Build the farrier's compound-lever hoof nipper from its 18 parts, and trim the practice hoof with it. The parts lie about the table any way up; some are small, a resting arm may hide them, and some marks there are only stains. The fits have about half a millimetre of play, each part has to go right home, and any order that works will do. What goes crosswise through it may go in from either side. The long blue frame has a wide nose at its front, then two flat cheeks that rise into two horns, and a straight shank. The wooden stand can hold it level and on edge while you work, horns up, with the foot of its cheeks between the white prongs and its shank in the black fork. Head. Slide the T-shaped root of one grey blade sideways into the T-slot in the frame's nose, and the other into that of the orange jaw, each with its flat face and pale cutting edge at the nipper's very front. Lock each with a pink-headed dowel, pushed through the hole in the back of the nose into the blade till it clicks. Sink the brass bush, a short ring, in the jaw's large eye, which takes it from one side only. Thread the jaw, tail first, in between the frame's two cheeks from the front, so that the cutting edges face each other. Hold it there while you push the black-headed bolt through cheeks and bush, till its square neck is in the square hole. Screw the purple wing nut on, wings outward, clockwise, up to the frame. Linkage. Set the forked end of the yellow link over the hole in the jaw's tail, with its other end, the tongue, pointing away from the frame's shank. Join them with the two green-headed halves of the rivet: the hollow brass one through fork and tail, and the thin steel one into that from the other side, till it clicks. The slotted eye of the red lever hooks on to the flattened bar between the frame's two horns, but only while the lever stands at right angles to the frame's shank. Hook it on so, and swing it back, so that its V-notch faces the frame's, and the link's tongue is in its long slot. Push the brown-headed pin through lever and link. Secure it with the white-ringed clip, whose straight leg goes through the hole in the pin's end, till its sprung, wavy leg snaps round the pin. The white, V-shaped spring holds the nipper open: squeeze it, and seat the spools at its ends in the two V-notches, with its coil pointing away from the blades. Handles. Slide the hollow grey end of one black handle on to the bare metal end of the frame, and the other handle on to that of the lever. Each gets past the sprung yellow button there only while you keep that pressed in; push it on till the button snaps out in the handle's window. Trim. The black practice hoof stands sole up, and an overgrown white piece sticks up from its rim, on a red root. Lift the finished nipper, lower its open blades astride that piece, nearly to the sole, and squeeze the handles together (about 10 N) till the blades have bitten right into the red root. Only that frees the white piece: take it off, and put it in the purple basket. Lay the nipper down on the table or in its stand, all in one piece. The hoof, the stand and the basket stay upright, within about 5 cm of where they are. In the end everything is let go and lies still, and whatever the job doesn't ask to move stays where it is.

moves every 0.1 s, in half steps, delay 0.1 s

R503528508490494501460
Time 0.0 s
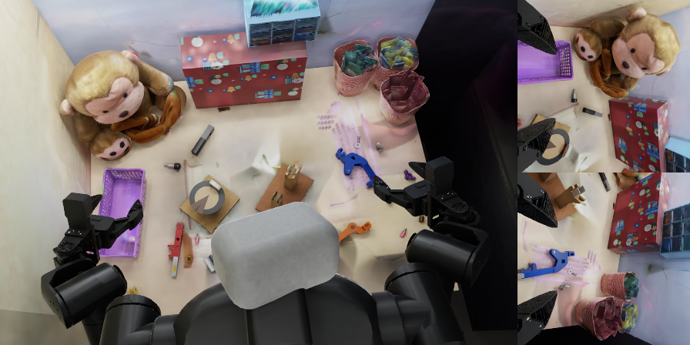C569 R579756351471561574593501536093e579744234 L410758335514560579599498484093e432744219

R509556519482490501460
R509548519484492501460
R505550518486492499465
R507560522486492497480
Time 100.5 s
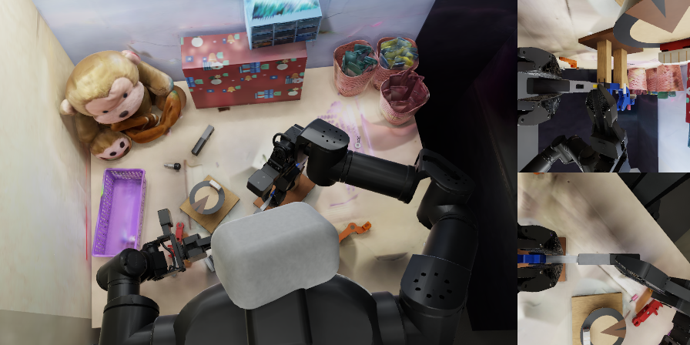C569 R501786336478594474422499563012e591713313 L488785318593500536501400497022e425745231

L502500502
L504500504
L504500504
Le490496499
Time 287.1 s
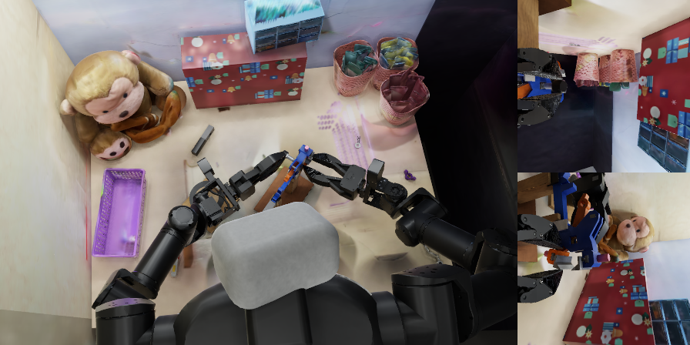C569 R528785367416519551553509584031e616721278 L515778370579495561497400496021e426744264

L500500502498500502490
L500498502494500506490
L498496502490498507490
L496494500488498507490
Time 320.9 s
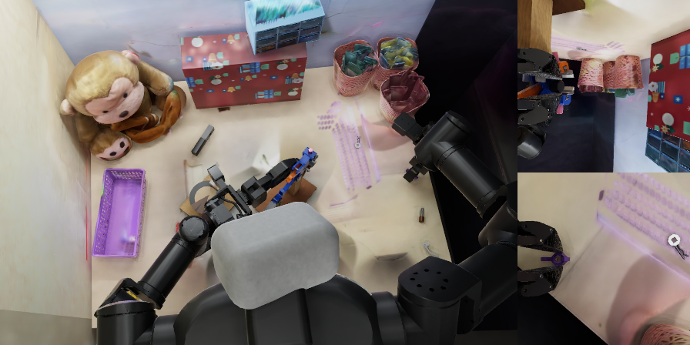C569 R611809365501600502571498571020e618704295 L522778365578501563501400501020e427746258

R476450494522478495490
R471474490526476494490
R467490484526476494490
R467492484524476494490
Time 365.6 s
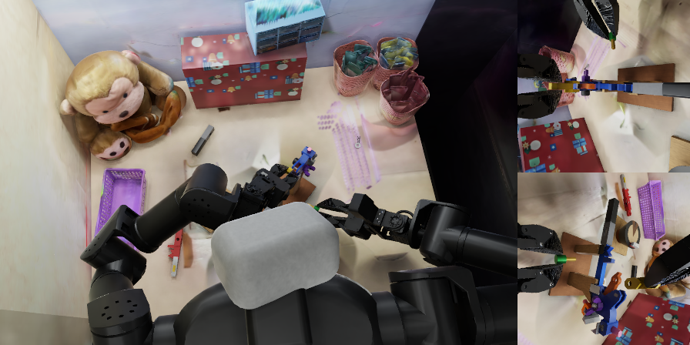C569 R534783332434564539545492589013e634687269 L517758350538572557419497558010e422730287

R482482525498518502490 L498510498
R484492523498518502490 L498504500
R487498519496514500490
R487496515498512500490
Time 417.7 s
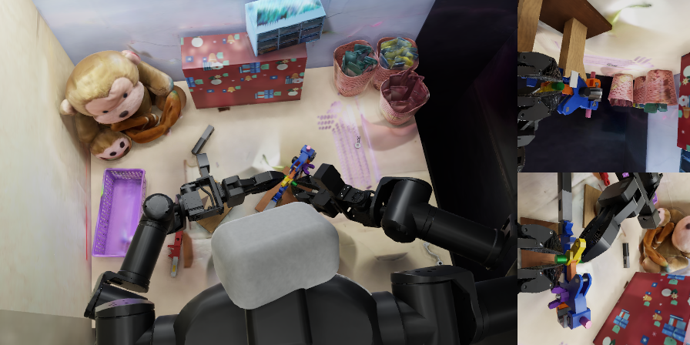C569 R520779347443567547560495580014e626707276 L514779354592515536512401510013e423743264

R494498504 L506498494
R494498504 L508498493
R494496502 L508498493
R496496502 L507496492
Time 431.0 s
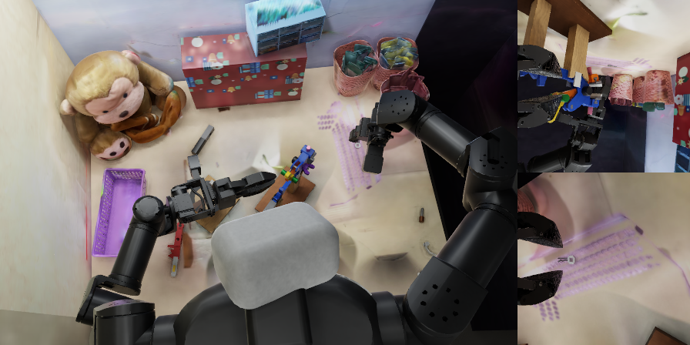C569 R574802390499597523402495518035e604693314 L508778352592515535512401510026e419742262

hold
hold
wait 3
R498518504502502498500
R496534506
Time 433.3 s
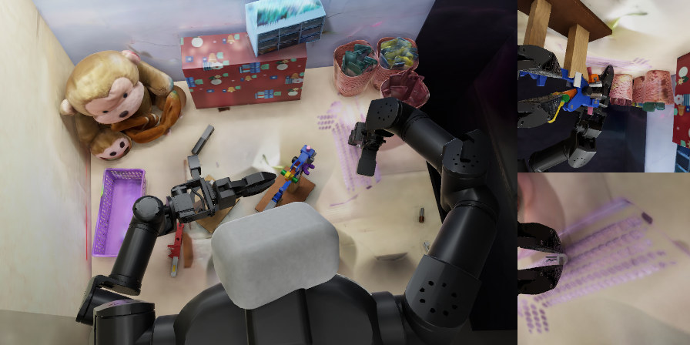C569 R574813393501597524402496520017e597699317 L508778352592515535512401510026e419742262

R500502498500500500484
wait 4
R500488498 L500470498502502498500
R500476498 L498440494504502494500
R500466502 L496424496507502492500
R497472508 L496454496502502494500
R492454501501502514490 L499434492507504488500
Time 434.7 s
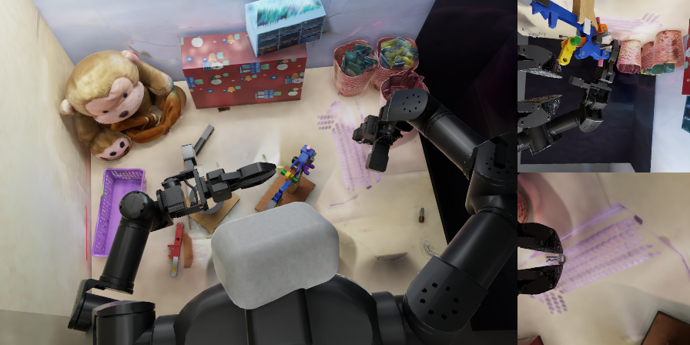C569 R572801390486596523405481523017e607693312 L508750349595499531498400502026e415741260

R494490494499504514490 L500452494507502492500
R493492492499504514490 L497452492507502492500
R489490491501508520490 L493438488507502490500
R493490486501510522490 L491428485509504489500
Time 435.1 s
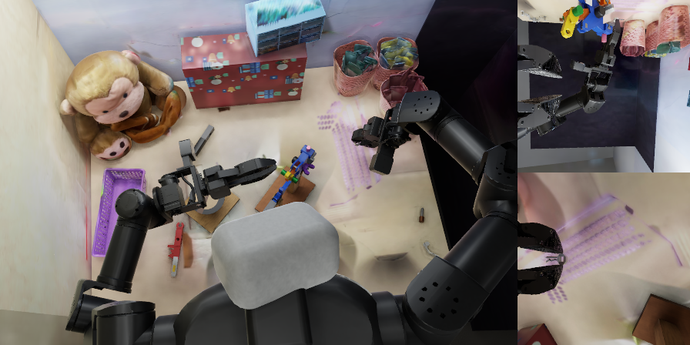C569 R570799388475594524409469526017e610693309 L507738347595490529491400498026e414740259

R495494492501506514490 L495454490507502492500
R491494489501506514490 L481460485508500493500
R487490487503510518490 L467450476513498489500
R489492481501512520490 L460444471515496487500
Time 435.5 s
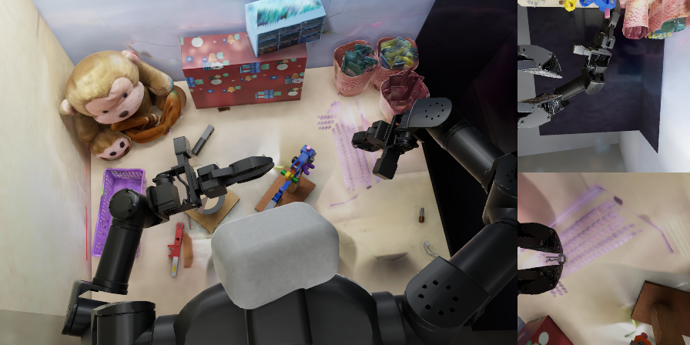C569 R569798385465590526415458531017e614694305 L505727344595482527484402492026e413740257

R491496487499506514490 L477468482508498493500
R496498496491522511490 L469510488506490504500
R500496504483542513490 L453536487505484510500
R502498500479546513490 L441546486505480510500
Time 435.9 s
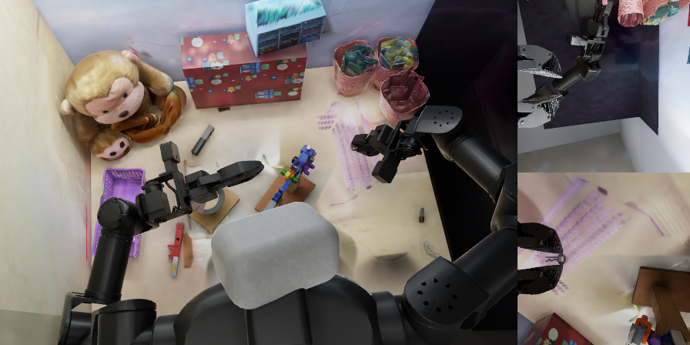C569 R567797383459587528425451545017e617694301 L498724340593478530482403484026e411740250

R498498498479544515490 L448552493505480514500
R498496500479544515490e509516479 L456560497505480516500e488490443
R500498500479544515490e509516479 L460562499505482516500e489490449
R496496500487528511490 L476540496501490512500
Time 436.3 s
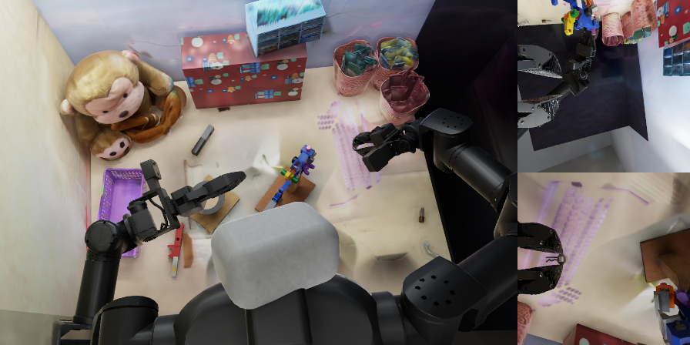C569 R568797383460588527450454573017e619696298 L488735339590486542495403478026e408739238

R496498498487528509490 L478538499501490512500
R498496502483538511490 L470552500505488516500
R496496500481542515490 L464566500505486518500
R496496500487528509490 L476540500503492510500
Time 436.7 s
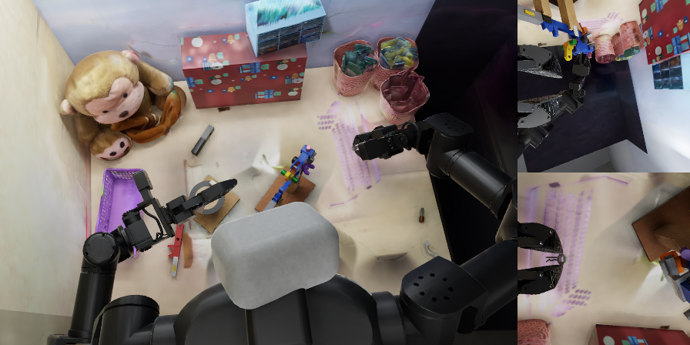C569 R568798383460587528474460588017e621697296 L483746338587495548508403476026e408737231

R491494487495516512490 L478540499503492512500
R481492477501514518490 L472556500507490518500
R486496471501514518490 L470564496507488520500
R477496460497518518490 L474564498509488523500
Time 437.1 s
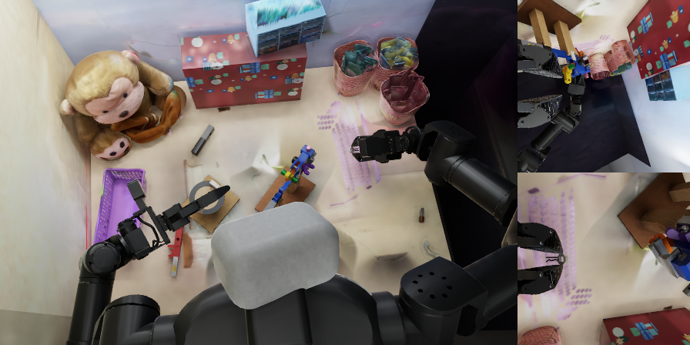C569 R565797380455584531491462592017e623697292 L477757338584504554521406473026e408736226

R471494454497524518490 L478566499512490527500
R476496462497516514490 L488544497509494519500
R473498456493518508490 L500514496502498506500
R467496450490524505490
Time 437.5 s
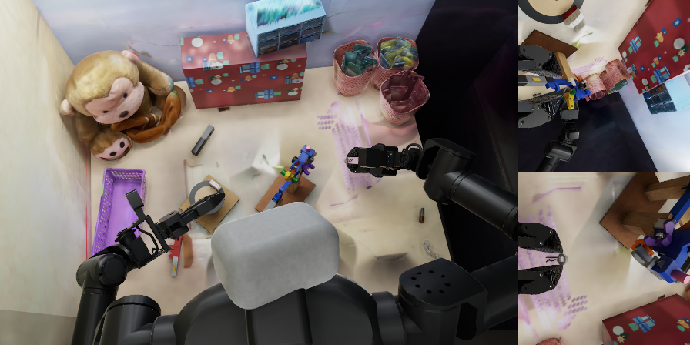C569 R561797372452580536509464593017e627695286 L473767338580512559537412469026e409736221

R461492449492516507490
R467494454490514501490
R469498448484518497490
R459492449484514499490
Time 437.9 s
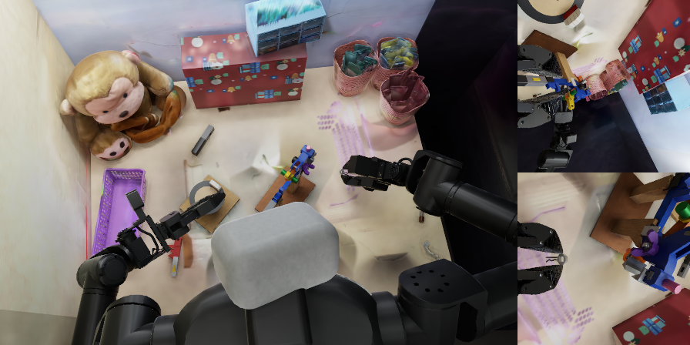C569 R556797361457583535523472593017e628694284 L473767338579513559537412469026e409736221

R461490451482510495490
R457492449480510493490e487522515
R455488459484506495490e485524515
R457494455482504493490
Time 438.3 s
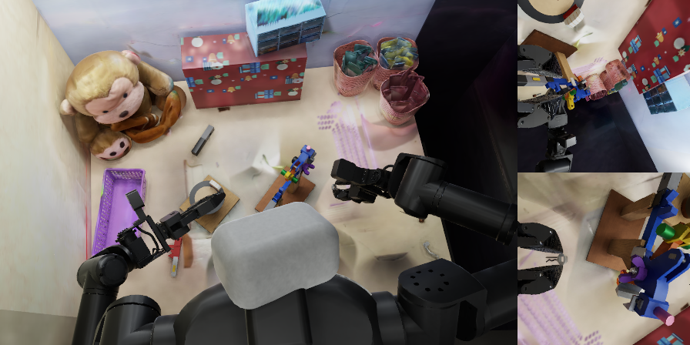C569 R550797350464589526530484594017e627696286 L473767338579513559537412469026e409736221

R461496447477504488490
R458490463482500495490
R460490467484498493490
R465496452479498485490
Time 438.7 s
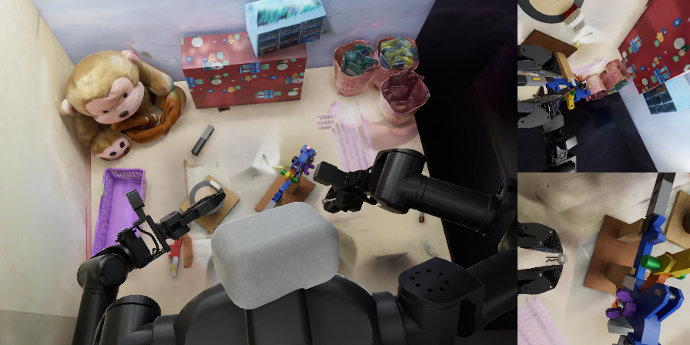C569 R544798339471595513532497595017e621701292 L473767338579513559537412469026e409736221

R462494463485498491490
R462494469487496489490
R467500454481494483490
R458494461485494489490
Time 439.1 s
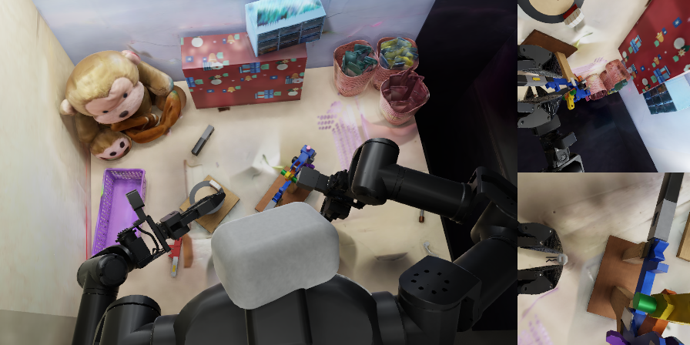C569 R538798329482598499530507595017e612706300 L473767338579513559537412469026e409736221

R466496466489494487490
R465500454487492481490e424490565
R465500458489490485490e432478562
R474502466493488480490
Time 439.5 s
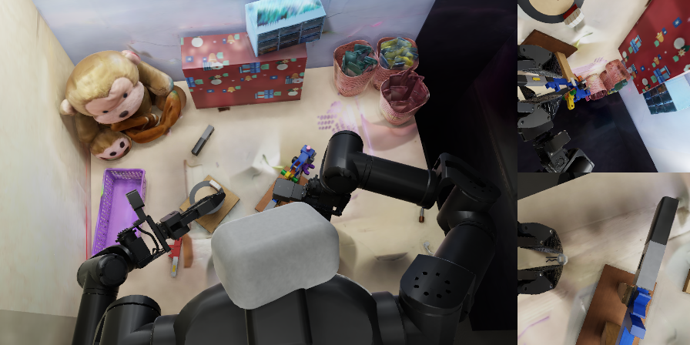C569 R530798318493599488525514596016e598710310 L473767338579513559537412469026e409736221

R471504454496486476490
R467504454495486482489
R475508456499484482500e423468543
R471510454505480480500e405456546
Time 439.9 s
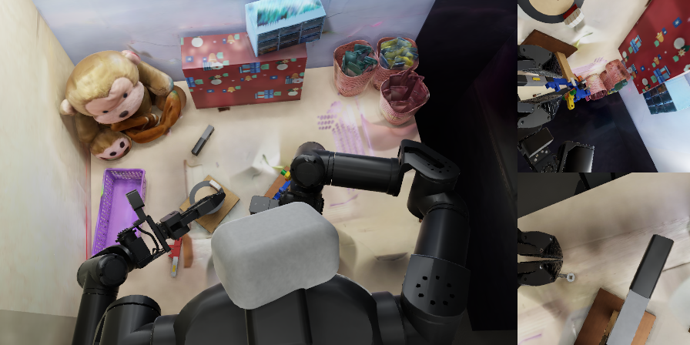C569 R524799309508598484519514597000e583709318 L473767338579513559537412469026e409736221

R500500500500500500500
R500500500500500500500
R496498502
R485498479498494498500
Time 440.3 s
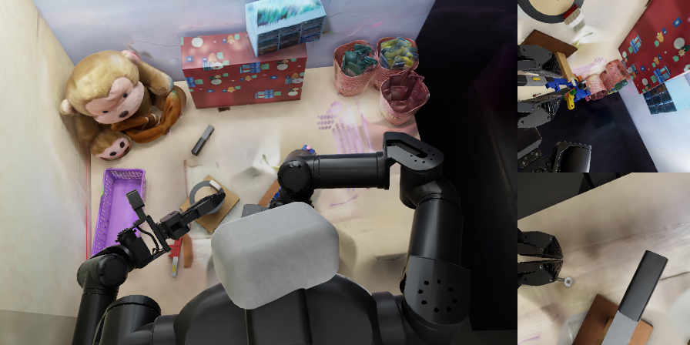C569 R522799305512598486515512598000e578705322 L473767338579513559537412469026e409736221

R502500504
R500498504
R500498504
R498498504
hold
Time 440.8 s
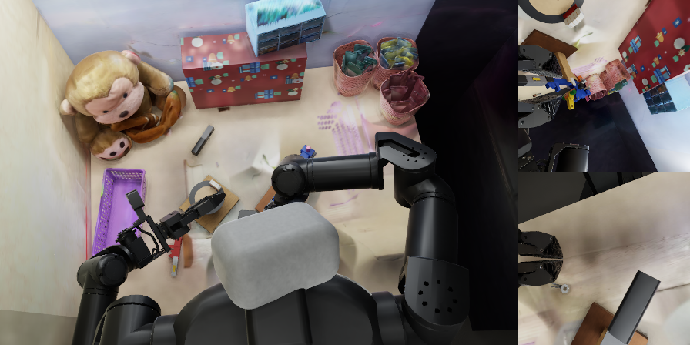C569 R521799304513598486514512598000e575705322 L473767338579513559537412469026e409736221

hold
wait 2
R504510504503508512536
R509518509506516524536
R521518509506520528530e611502459
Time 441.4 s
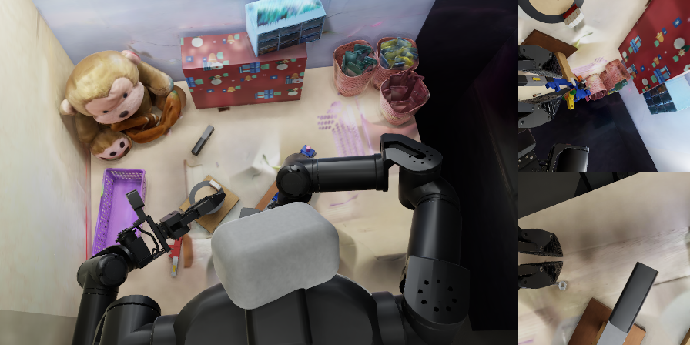C569 R522801306507599488517511598014e580705320 L473767338579513559537412469026e409736221

R521512515510518529512e609486457
R531506524515512523500
R529502516513510519500
R521500513509508515500
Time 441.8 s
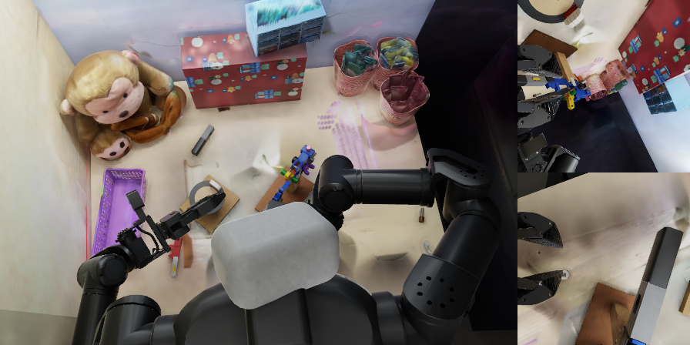C569 R526803311488599497527506596035e600704312 L473767338579513559537412469026e409736221

R514500507505504508500
R510498507508502507500
R508494507507502508500
R512496505508502507500
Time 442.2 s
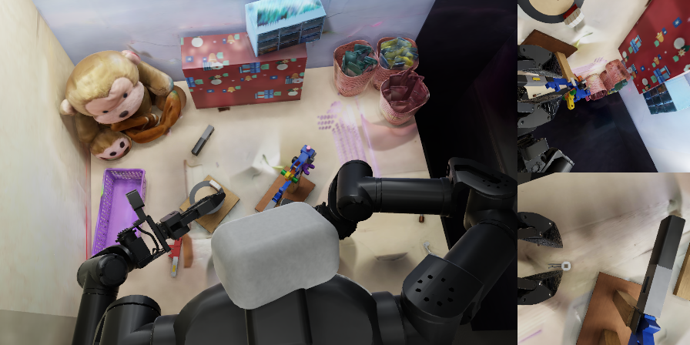C569 R528803314481598504529502596035e609703306 L473767338579513559537412469026e409736221

R512498503506500504500
R510498501506500504500
R510496503506502506500
R510498501504502506500
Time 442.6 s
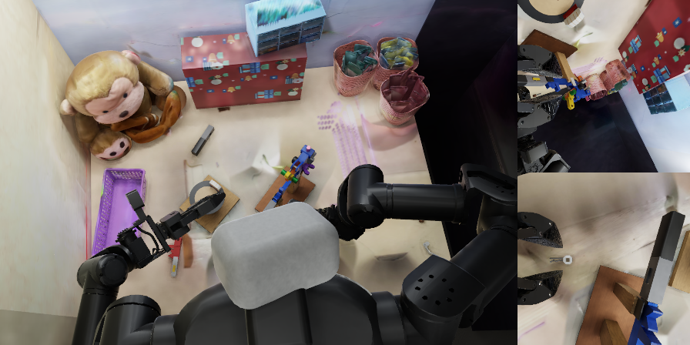C569 R530802316477597509530498595035e614701302 L473767338579513559537412469026e409736221

R508500499504500502500
R504500496
R500500496
hold
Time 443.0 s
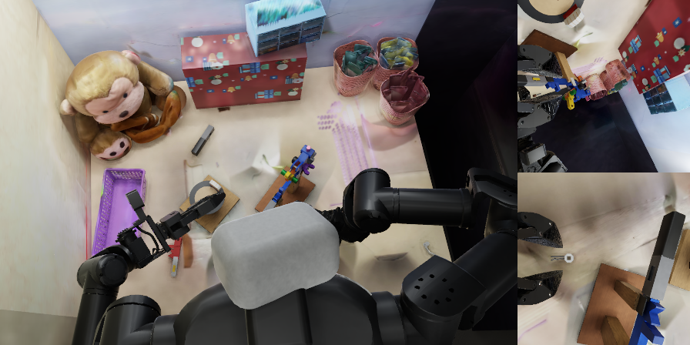C569 R531802316475596512531497595035e616700300 L473767338579513559537412469026e409736221

hold
R498520498
R494534498
R494536494
R492528495
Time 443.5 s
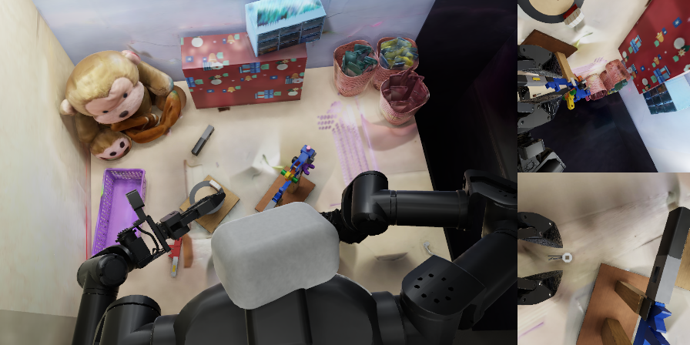C569 R531806316475596512531496595035e615702300 L473767338579513559537412469026e409736221

R494524500
R494522500
R496518500
R496514498
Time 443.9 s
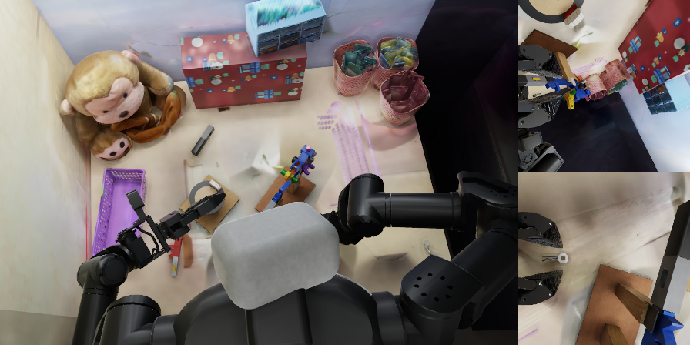C569 R530810316475596512531496595035e613704301 L473767338579513559537412469026e409736221

R496512500
R496512500
R496512500
R496512498
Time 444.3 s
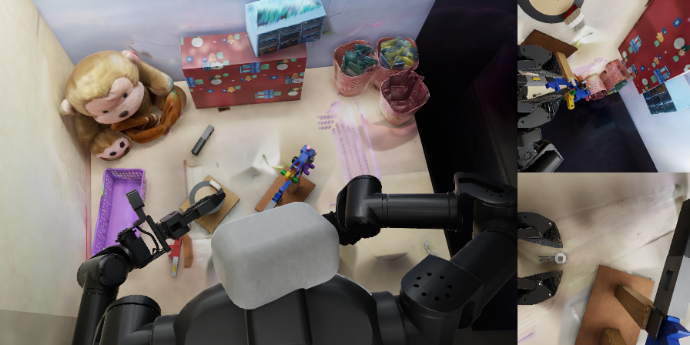C569 R529813317475596512531496595035e612706301 L473767338579513559537412469026e409736221

R498508498
R498504498498500502465
R500502500498500502465
R502500500500500500474
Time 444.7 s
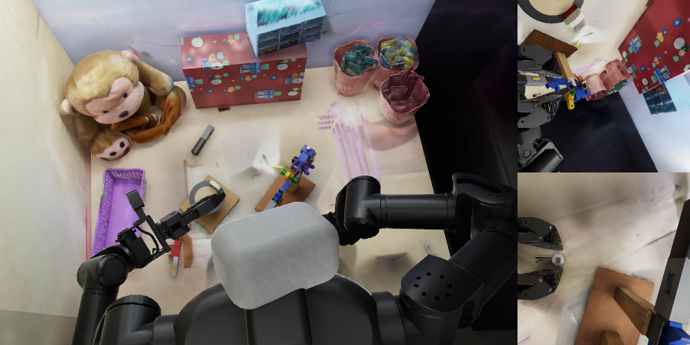C569 R528814316474596511531497595022e612706301 L473767338579513559537412469026e409736221

R504502500500500498484
R504502500500500498484
R502500500498500500484
hold
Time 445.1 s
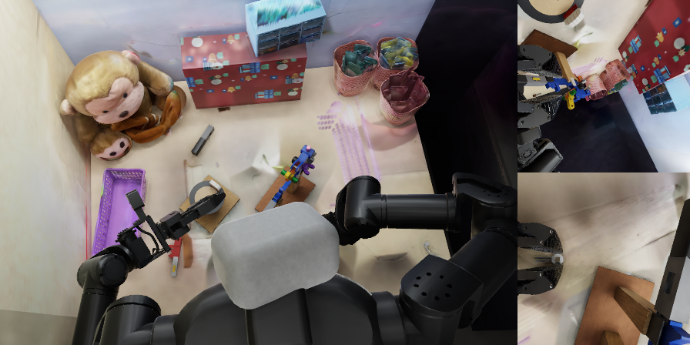C569 R528814316474596511531497595017e612706301 L473767338579513559537412469026e409736221

hold
hold
hold
R500480500
R500460500
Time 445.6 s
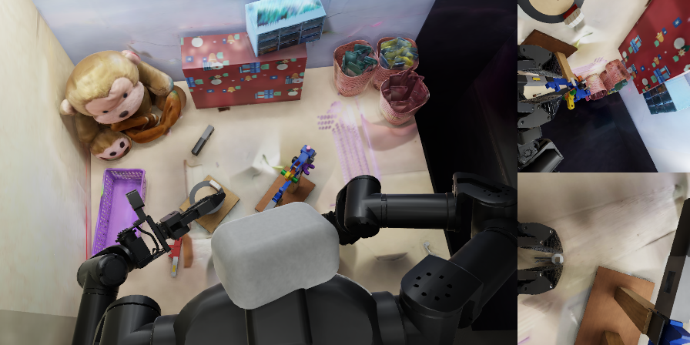C569 R529814316475596510531498595017e612706301 L473767338579513559537412469026e409736221

R492460499502488502490
R488470495502476504490
R489482483500472502490
R489486479500472500490
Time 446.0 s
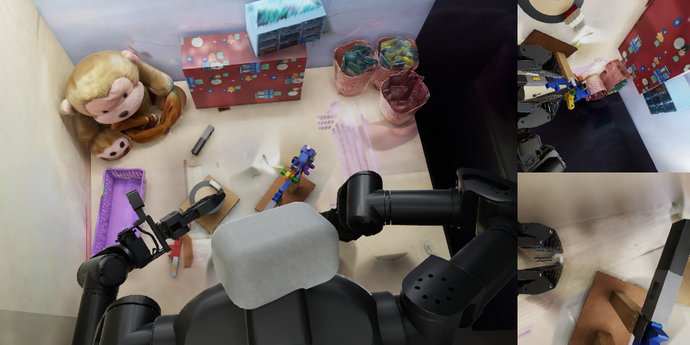C569 R528808315473596507521499598017e613703302 L473767338579513559537412469026e409736221

R487494477498472498490
R485498479498472498490
R489506487500482500490
R494512496500494500490e496512498
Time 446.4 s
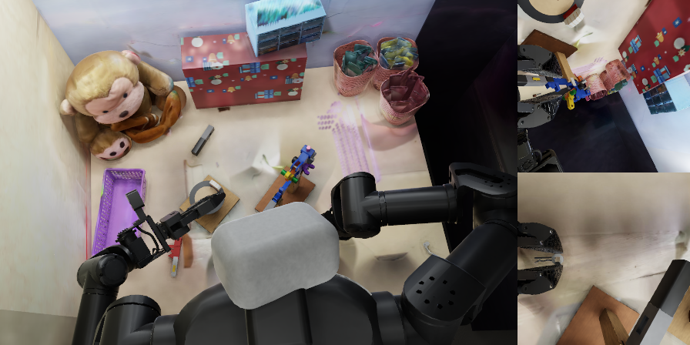C569 R527807311475597501503499600017e611701305 L473767338579513559537412469026e409736221

R496514496e498516494
R492510497
R492508499
R492508501
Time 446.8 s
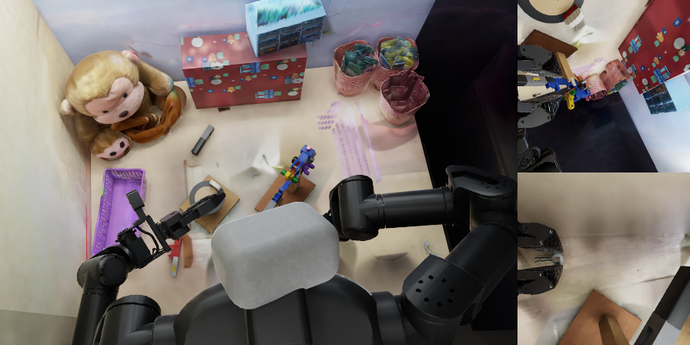C569 R527810310475597501502499600017e610703305 L473767338579513559537412469026e409736221

R494510500
R494508496
R496504496
R494500498
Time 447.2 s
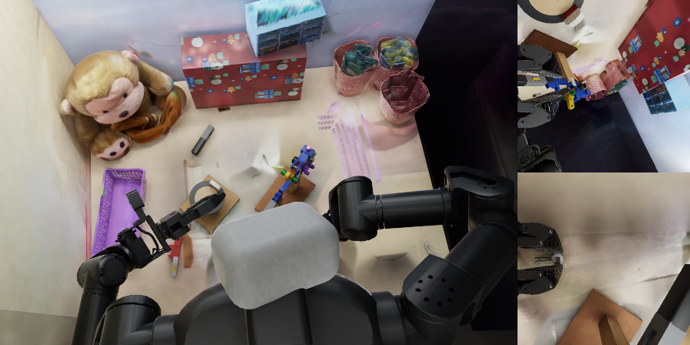C569 R527812311475597501502499600017e609704305 L473767338579513559537412469026e409736221

R494500498
R494500498
R494498498
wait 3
R496502500
R496506502500502500490
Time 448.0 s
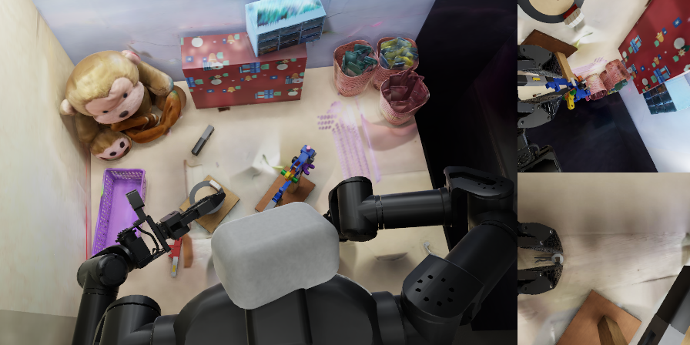C569 R527812310475597501501499600017e609704305 L473767338579513559537412469026e409736221

R498508502500504498490
R498508502
R498508502
R500510502
